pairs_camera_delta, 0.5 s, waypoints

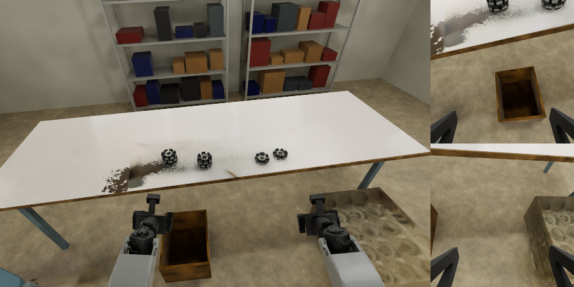R 371 274 810, 12 -3 99, 98 -15 -12, 89. L -226 270 813, -8 -7 99, 99 10 9, 89. Base. Camera 912, -3 -76 -65

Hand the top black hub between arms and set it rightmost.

R: rotation rx=-0.1 ry=+0.0 rz=+0.0 | base forward=+25 left=+1 turn_left=+0.0
